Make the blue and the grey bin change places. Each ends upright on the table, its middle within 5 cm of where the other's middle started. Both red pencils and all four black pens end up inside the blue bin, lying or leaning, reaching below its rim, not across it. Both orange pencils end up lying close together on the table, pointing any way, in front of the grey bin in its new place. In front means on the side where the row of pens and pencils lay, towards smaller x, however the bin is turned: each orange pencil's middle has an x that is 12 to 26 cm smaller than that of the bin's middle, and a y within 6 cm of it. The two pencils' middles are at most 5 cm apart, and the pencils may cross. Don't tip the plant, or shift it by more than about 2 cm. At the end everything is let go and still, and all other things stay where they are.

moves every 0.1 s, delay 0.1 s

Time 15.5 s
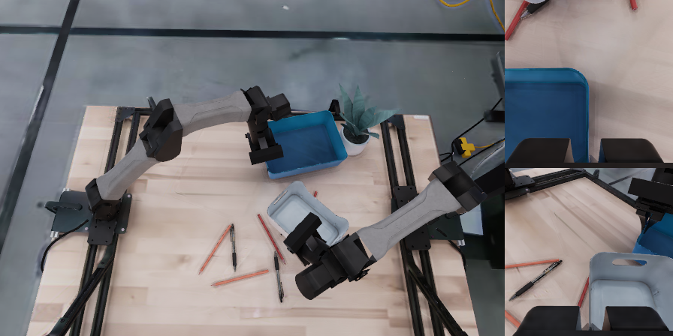C565 R533726302444557561568488573001 L519746377520594473403515479012

L494518494494501505527
L493515494494501505518
L490515492494501506500
L486508491494500507500
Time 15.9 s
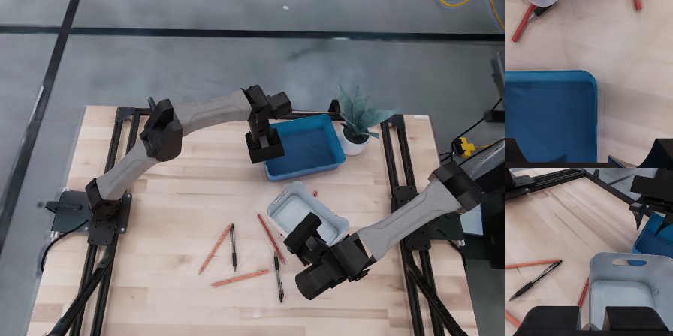C565 R533726302444557561568488573001 L521745377522594473404517479048

L485499491494500506500
L484484490495501504500
L484471488497502502500
L481463480499504501500
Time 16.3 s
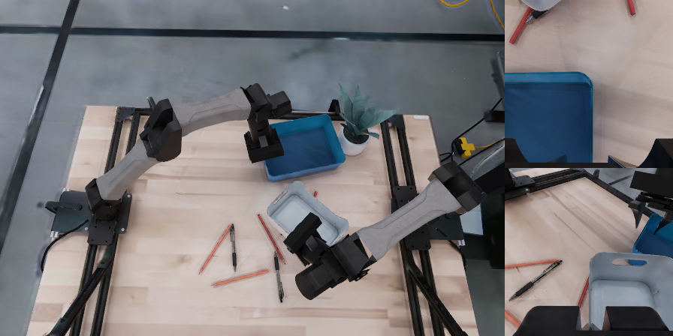C565 R533726302444557561568488573001 L519743377520594472403515479048

L480455472500507500500
L475466457502511502500
L471485444503515505500
L469507432505519507495
